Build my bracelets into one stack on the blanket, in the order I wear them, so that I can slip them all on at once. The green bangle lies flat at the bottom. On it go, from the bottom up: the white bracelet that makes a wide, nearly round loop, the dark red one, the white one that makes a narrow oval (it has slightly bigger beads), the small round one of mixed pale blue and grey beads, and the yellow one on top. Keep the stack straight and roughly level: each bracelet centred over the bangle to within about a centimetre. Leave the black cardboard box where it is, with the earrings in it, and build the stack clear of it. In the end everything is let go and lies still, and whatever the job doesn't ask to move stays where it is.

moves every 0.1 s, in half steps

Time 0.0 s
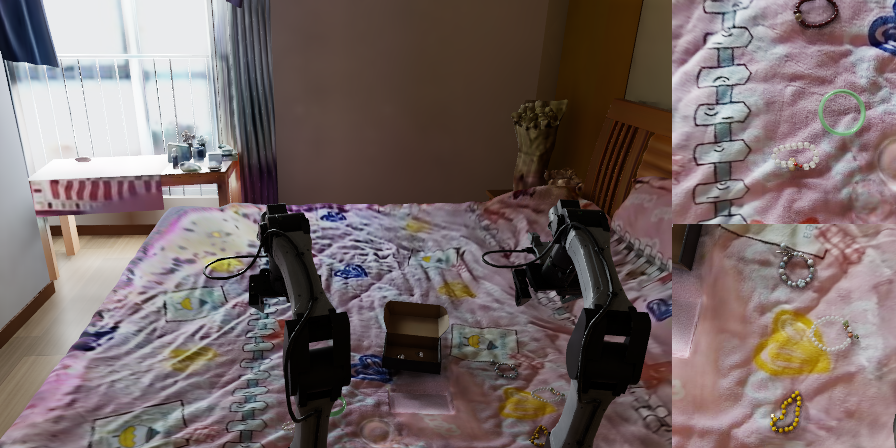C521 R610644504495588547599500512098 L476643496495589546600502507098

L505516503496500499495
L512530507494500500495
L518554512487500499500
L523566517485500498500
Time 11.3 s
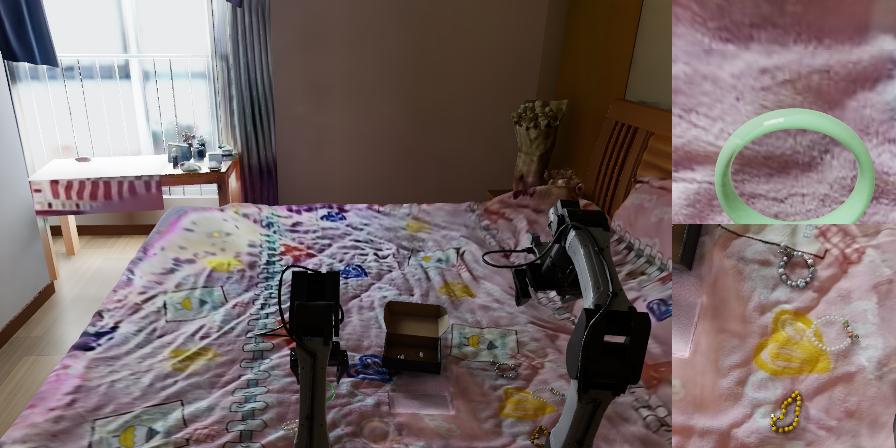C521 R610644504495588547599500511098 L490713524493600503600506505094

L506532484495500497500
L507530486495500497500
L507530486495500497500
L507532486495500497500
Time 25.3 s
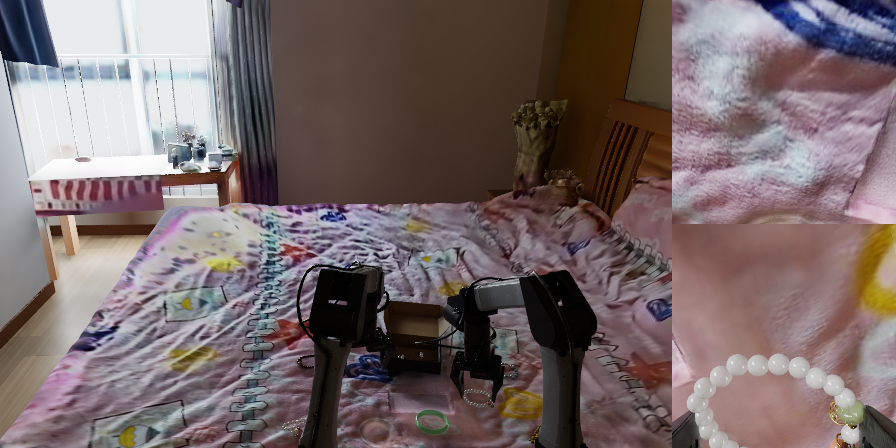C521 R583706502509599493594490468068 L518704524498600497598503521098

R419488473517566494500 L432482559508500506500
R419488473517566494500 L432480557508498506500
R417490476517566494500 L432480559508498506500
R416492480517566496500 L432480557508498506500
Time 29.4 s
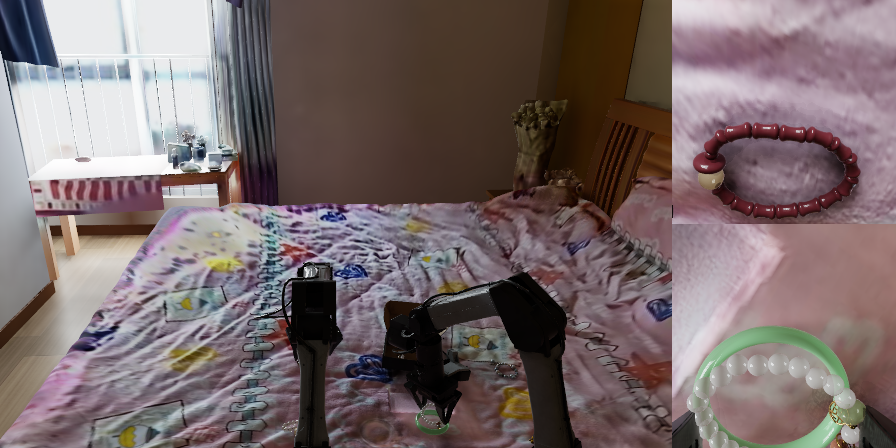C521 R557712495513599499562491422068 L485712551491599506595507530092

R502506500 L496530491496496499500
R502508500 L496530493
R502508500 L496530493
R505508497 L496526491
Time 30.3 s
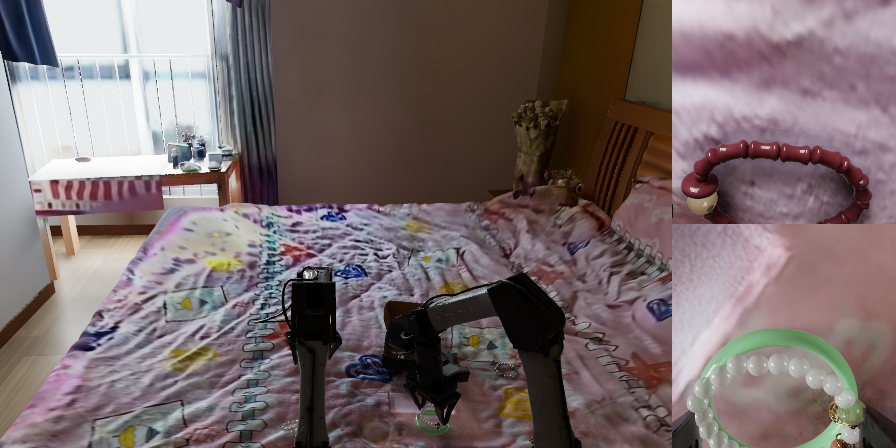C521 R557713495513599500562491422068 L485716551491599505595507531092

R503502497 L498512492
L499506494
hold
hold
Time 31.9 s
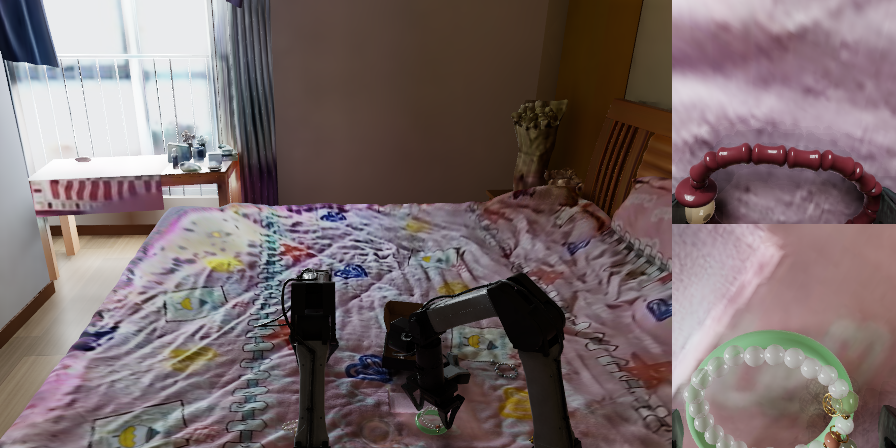C521 R557714494513599499561491422085 L485717550492600505594506533073

L495498497499500504495
R494482508505500503500 L495480505503500503506
R485468514505500505500 L497464513507500502500
R486450516507500504500 L500448515509502502500
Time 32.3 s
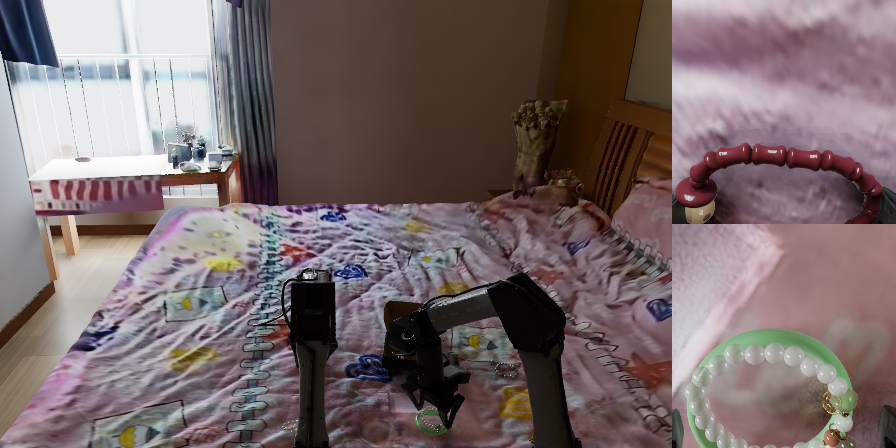C521 R557713494513599499561491422085 L484717550490599503594508533073

R484436517508500506500 L504432517510502499500
R501446520507504504500 L522438507509498494500
R521464524505508503500 L538450494506496492500
R540476537505516503500 L560452478505492488500
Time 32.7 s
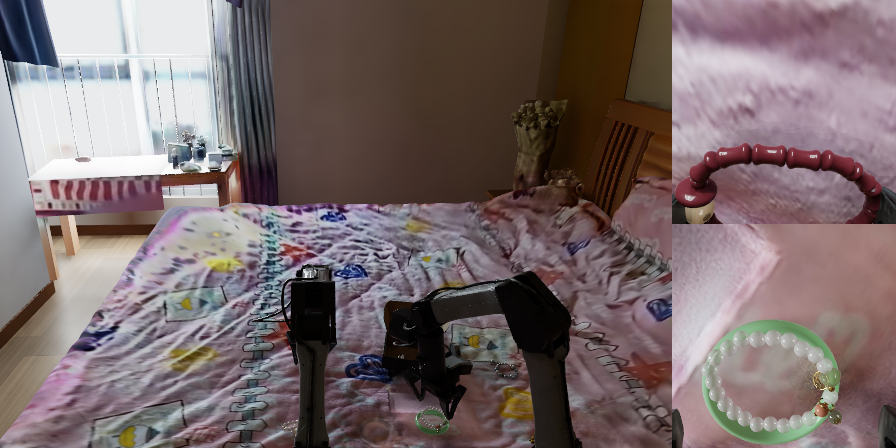C521 R557707495512599499561492421085 L483714548487599501593512534073

R555476554505522505500 L576444466507490488500
R561478561508524506495 L594444464509488485500
R559480561508522506495 L598450463510486483500
R557482562508520508492 L598460463510484481500
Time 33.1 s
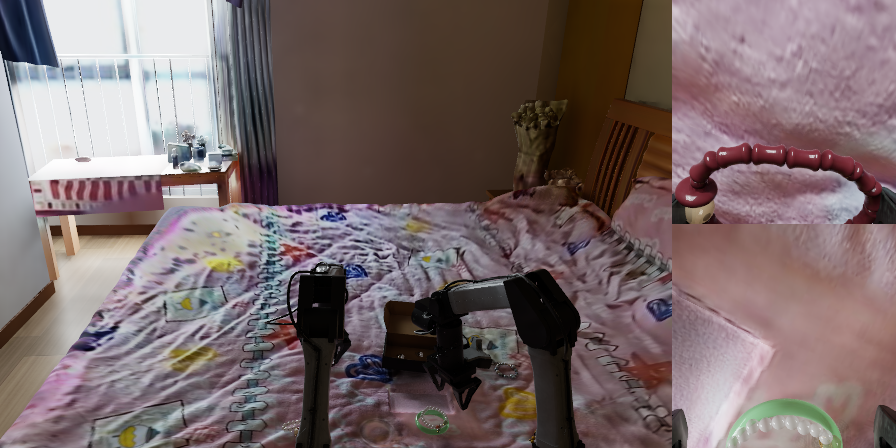C521 R570707503511599498546493412080 L493710538487599498591513539073

R556484564508520508492 L597468461510482481500
R553484569510520508495 L599472460509482479500
R551484571510520508500 L601470460507482480500
R553488571508522508500 L601470460507482478500
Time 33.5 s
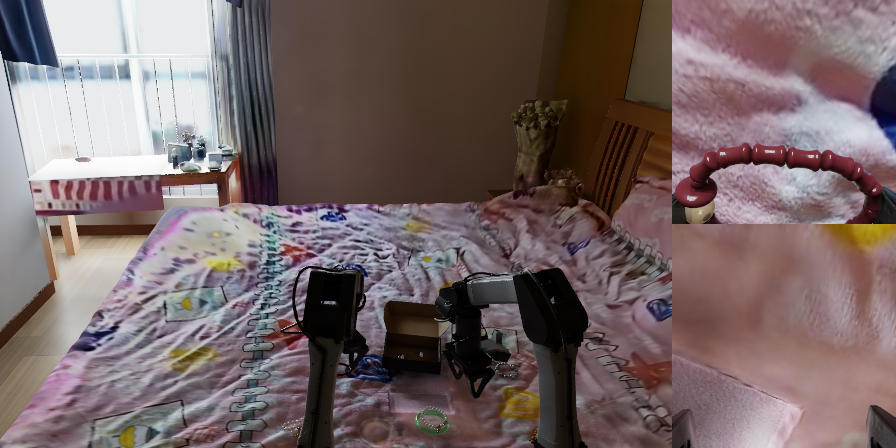C521 R579705511508600500535497406074 L503709531489599497588511546073

R557496570506522507500 L601472460507480478500
R557502568504522507500 L601472458507480478500
R557502568504522507500 L602472455505480478500
R557500568506522507500 L602472453505480478500
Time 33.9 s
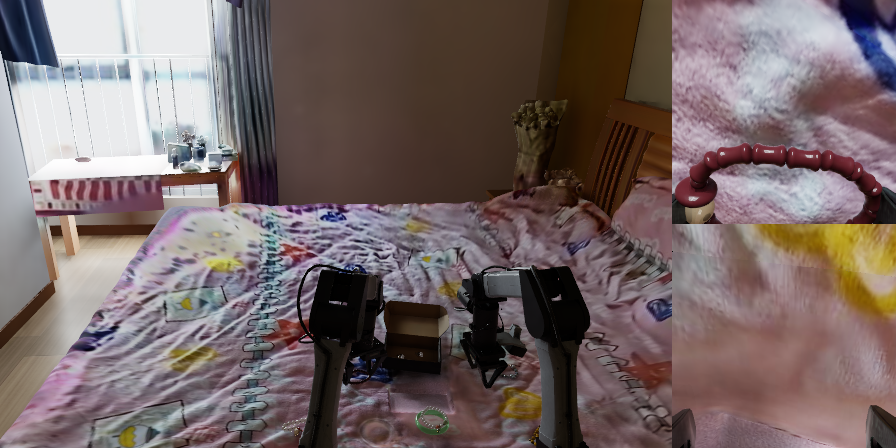C521 R590705521504600502519501402074 L516709522492600496584509554073

R559500568506522507500 L602474453504480476500
R559502568503522505500 L601474451502480477500
R561504569503522505500 L601474451500480477500
R561504567502522508500 L601476451500480477500
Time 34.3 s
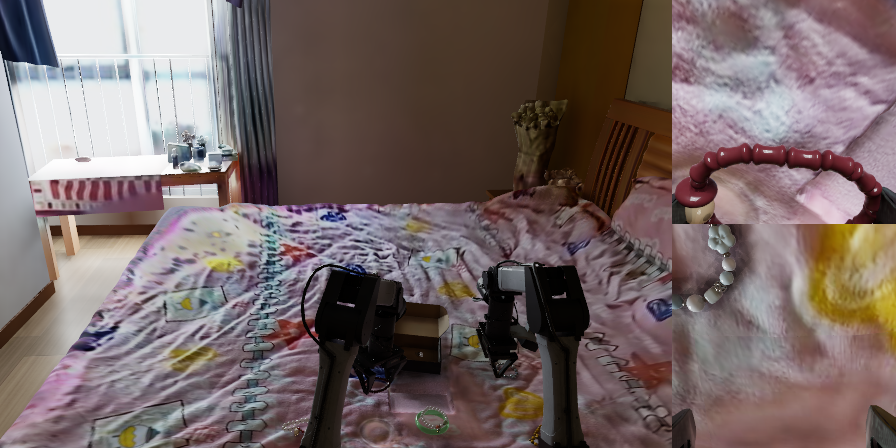C521 R601705532502600505505505400074 L527708513495600496579507561073

R562504563502524508500 L601478449500480477500
R562502563502524508500 L600476447500480477500
R562504563500526508500 L602476445498480478500
R540506543500518506500 L600478446498480478500
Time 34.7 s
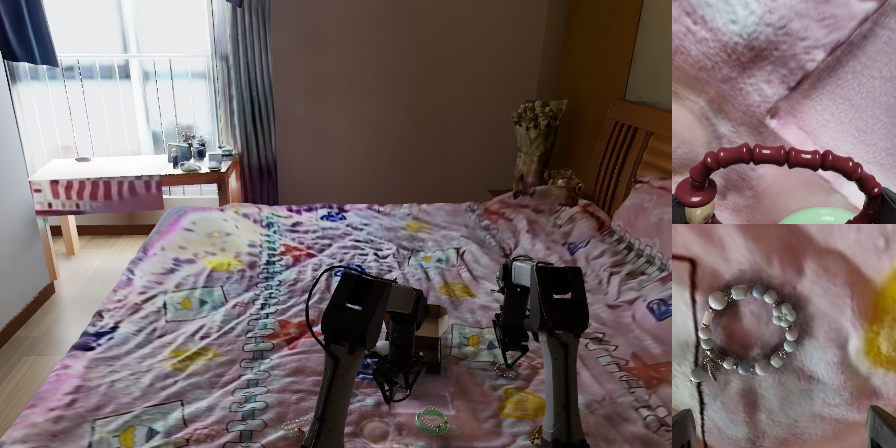C521 R611704541499600506493506400074 L539708505498600496574504567073

R521506526501510504500 L594480447496480478500
R503504512 L574480458496484478500
R501504512 L567482464497486480500
R502504510 L562482468497488480500
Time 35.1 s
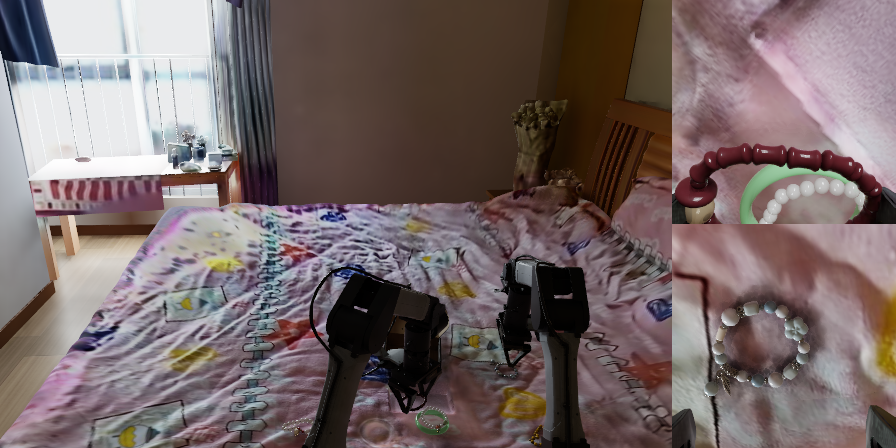C521 R612705542498600506490506401074 L547709500500600495569503572073

R502504510 L560482468495490481500
R502504510 L557482471495492481500
R501504506 L551482474497494482500
L546482478497496482500
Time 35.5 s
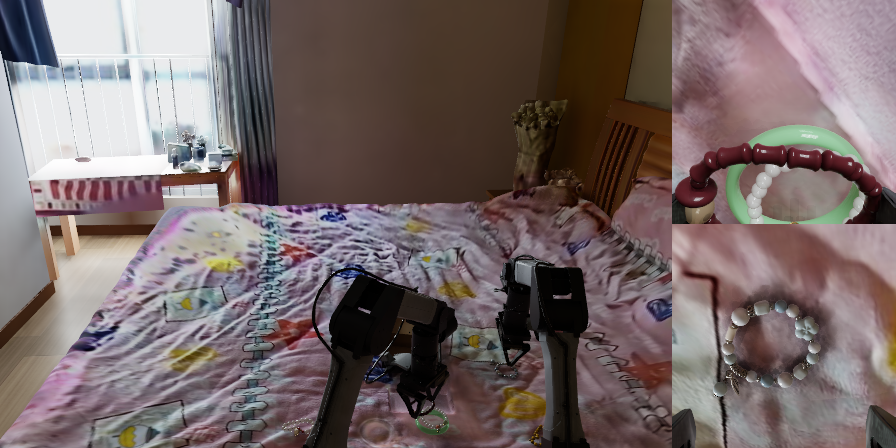C521 R612705543498600507490506401074 L550710497502600495566502575073

L539488482496500485500
L536490487496500485500
L534496487496502485500
L531502486496502485500
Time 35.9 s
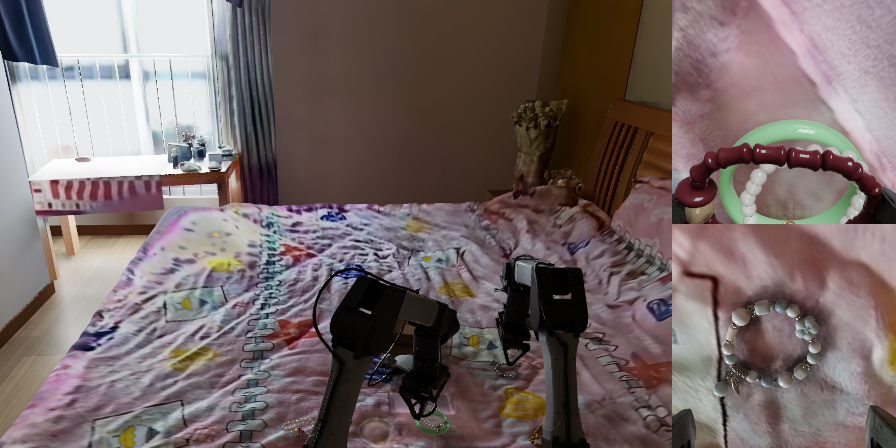C521 R612705543498600506490506401074 L552711497503600496564501576073

L531498484496504485500
L529494484494504485500
L531488486494504485500
L531486486494504485500
L532486488496504485500
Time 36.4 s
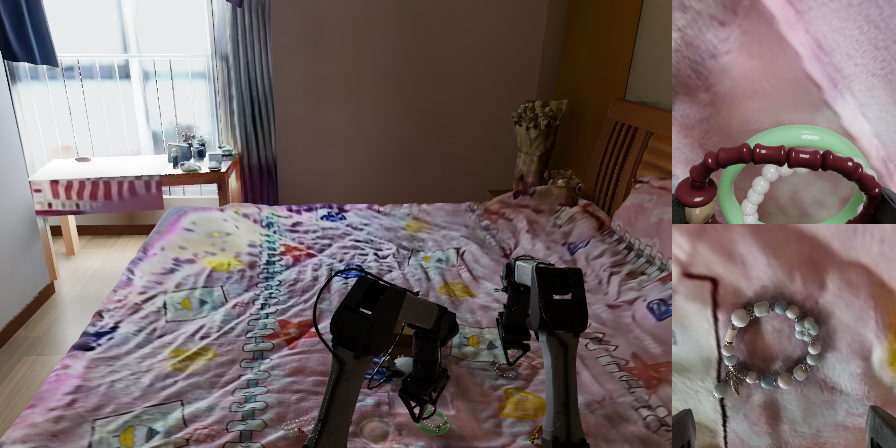C521 R612705543498600506489506401074 L552712496503600496564501576073

L532486488497504486500
L528488489497504486500
L521488493498502490500
L512488499500500492500
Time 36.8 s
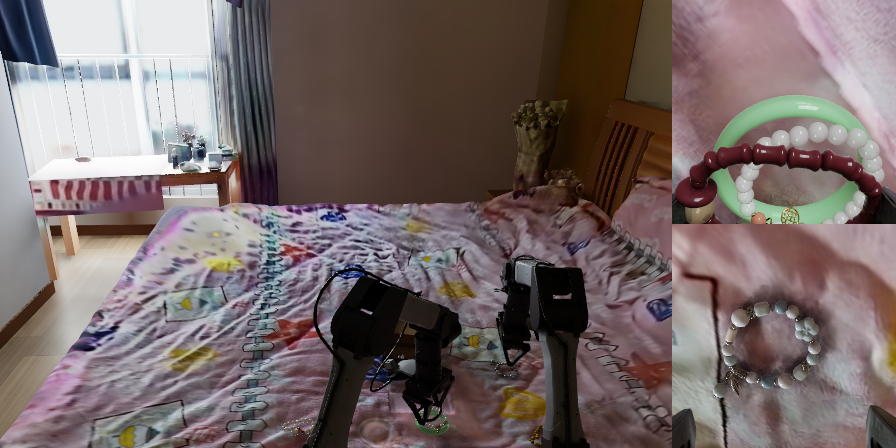C521 R612705543498600506489506401074 L555712495508599493565500576073

L509488502
L505490503
L501496504
hold
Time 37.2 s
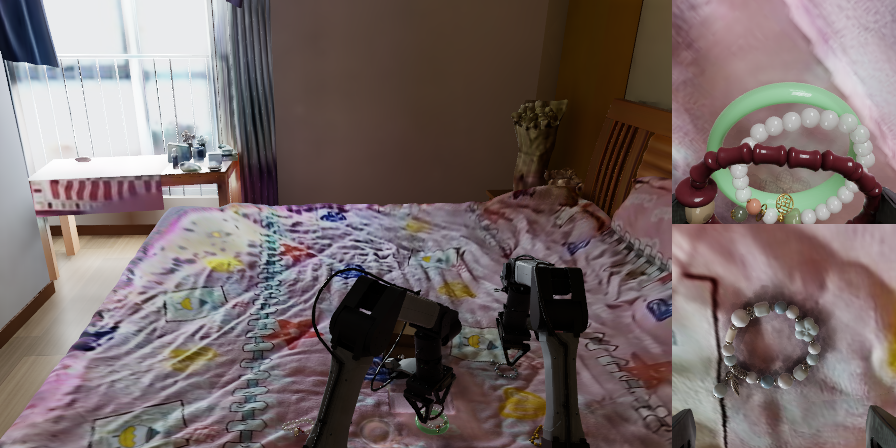C521 R612705543498600506489506401074 L555710495510599494565498576073

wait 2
L502504501
L506510500
L508512498
L503516497
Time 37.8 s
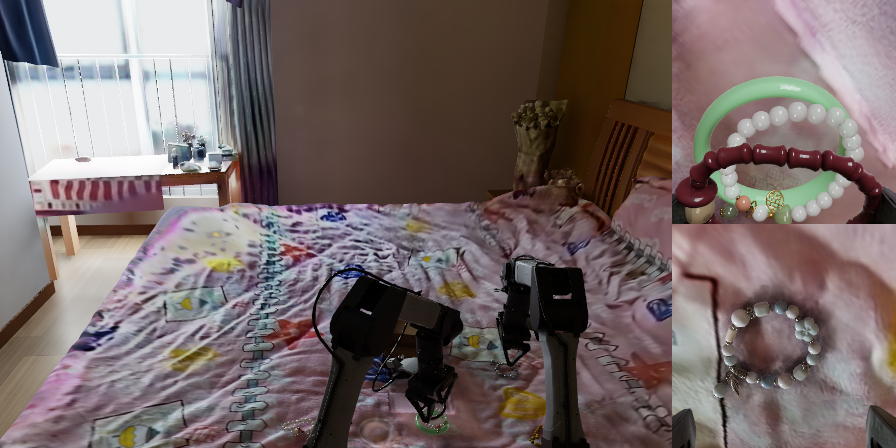C521 R612705543498600506489506401074 L557710495511599495565497576073

L500522498
L497522497
L494522493495500505500
L492522492495500505500
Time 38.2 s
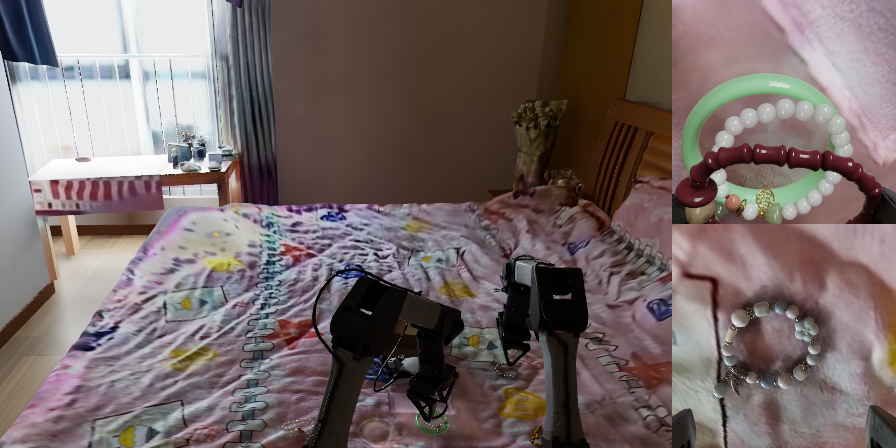C521 R612705543498600506489506401074 L558710496512599496565495575073

L492522492496500507500
L492522492496502507500
L492524492495500505500
L492522494495500505500
L492522494495500505500
L495516495
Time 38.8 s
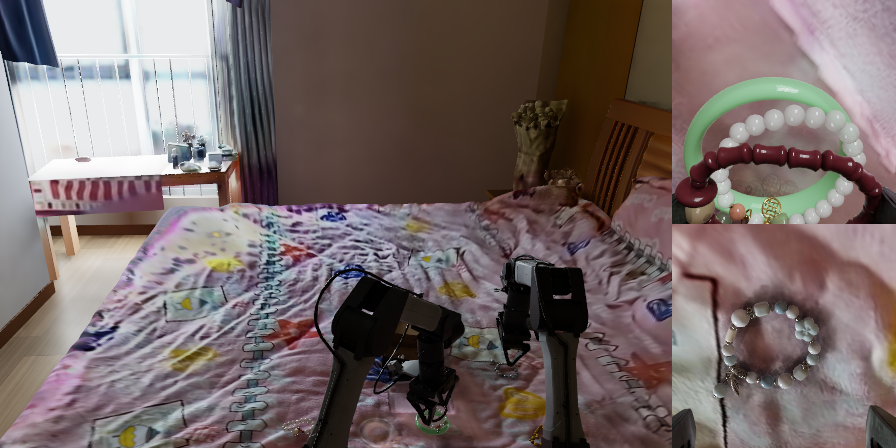C521 R612705543498600506489506401074 L558712495511599495566497575073

L495508497
hold
hold
hold
L498500500500500500518
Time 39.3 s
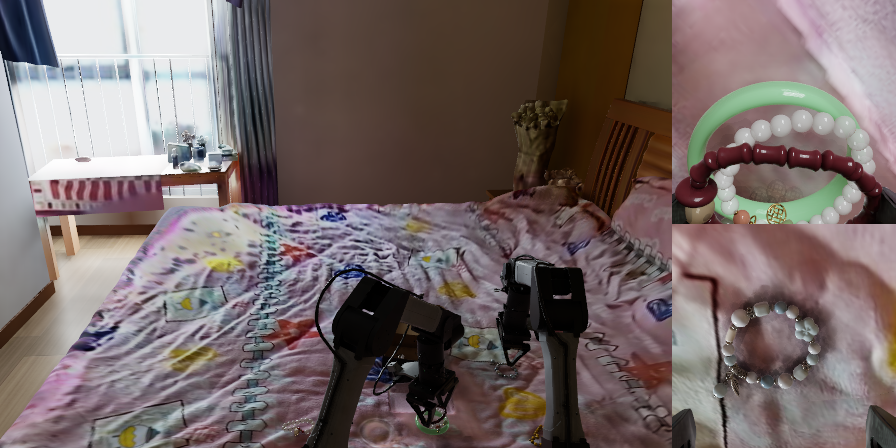C521 R612705543498600506489506401074 L557713495510599494566498575076

L498500500500500500518
L498500500500500500510
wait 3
L506484507501500498500
L512470514505500497500
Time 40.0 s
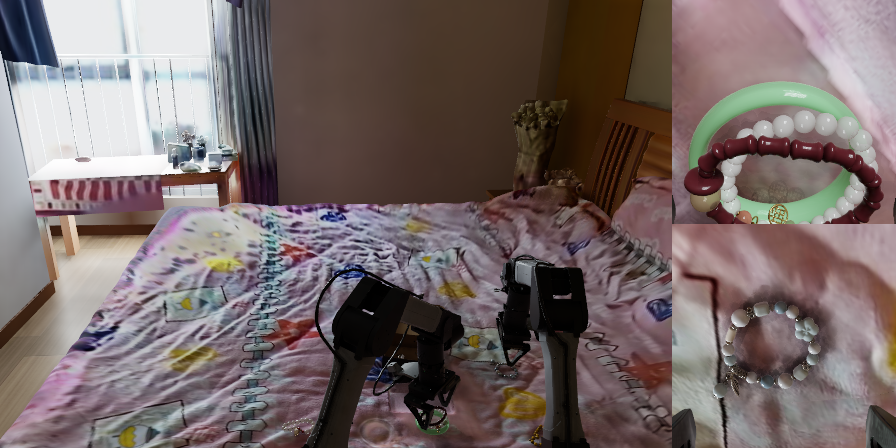C521 R612705543498600506489506401074 L557713494510599494566498575089

L512452515507500494500
L513434517507500494500
L492444510505504497500
L474456505505510497500
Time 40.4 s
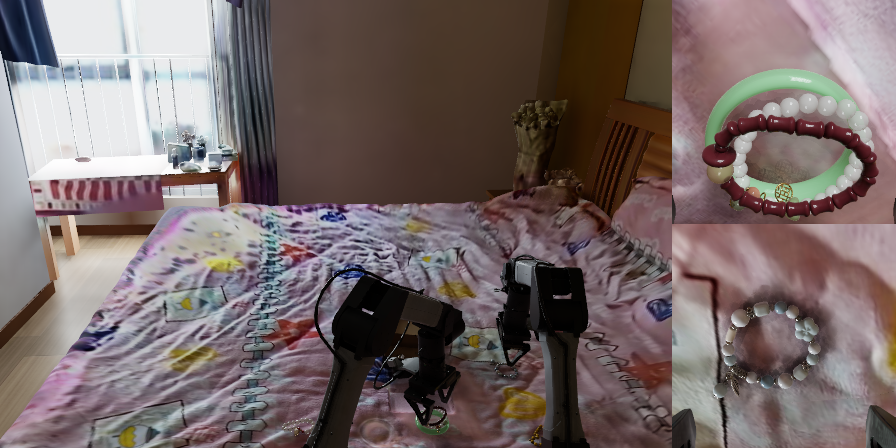C521 R612705543498600506489506401074 L556709494508599492566500575089

L449458503506518499500
L429456504506522499500
L421462506508526498500
L421468506510530498500
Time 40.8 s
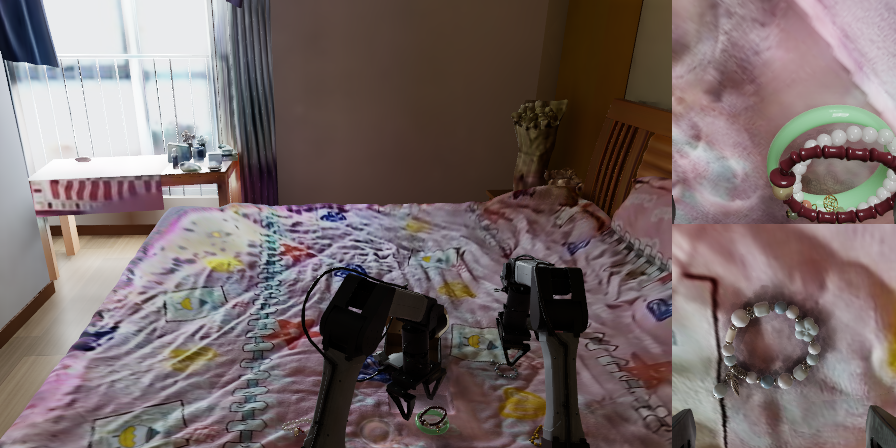C521 R612705543498600506489506401074 L546706493507599491572501569089

L418474502510532498500
L418478502510534499500
L417478505510534499500
L417480505510536499500
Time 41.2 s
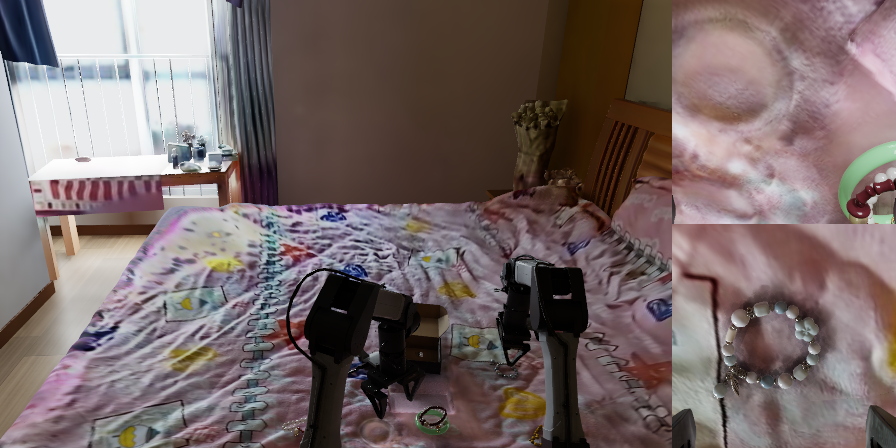C521 R612705543498600506489506401074 L532706493506599491581500559089

L417480505508536500500
L416482503508536500500
L418484502508536500500
L418484501508536500500
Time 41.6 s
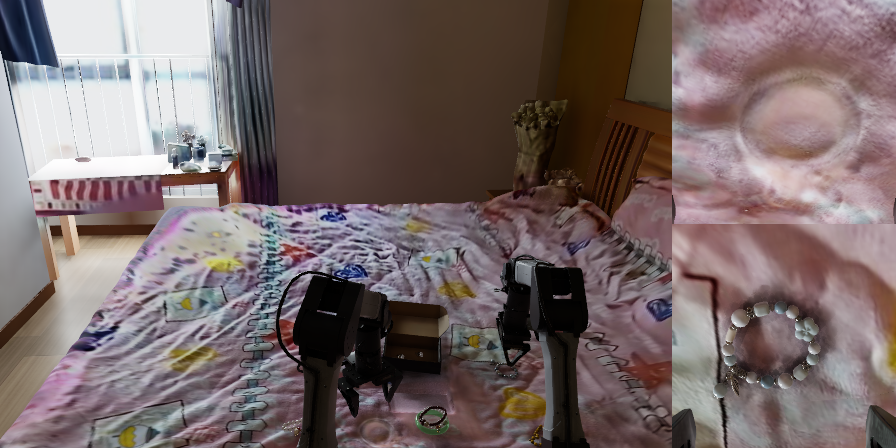C521 R612705543498600506489506401074 L521705493506599491587500549089

L418484501509536502500
L415484499509536502500
L415484499507538502500
L415484499507538502500
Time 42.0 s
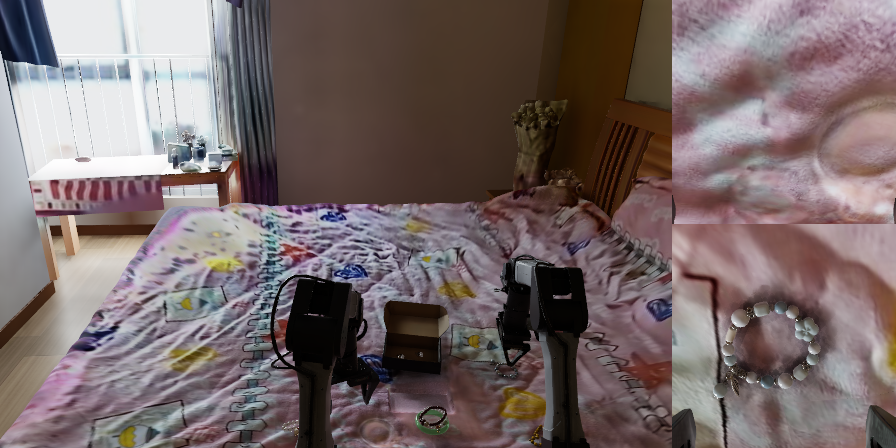C521 R612705543498600506489506401074 L506705492504599491594499535089

L415486499507538502500
L415486497507538502500
L444484498507530502500
L448484499507528502500
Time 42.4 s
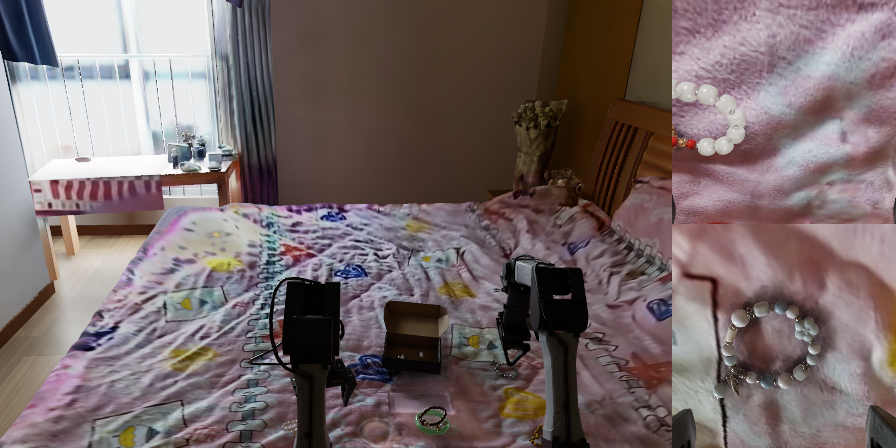C521 R612705543498600506489506401074 L495706492503600491597499523089

L450486498507526502500
L446486497505522503500
L462486497505518503500
L469484500507518502500
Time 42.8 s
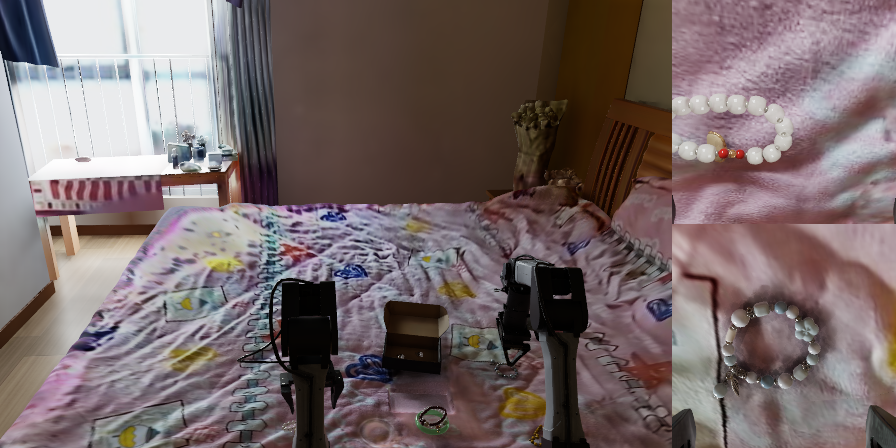C521 R612705543498600506489506401074 L488706491502600491599499513089

L469484500507514502500
L469486500505512503500
L471486501505512503500
L473486501505510503500
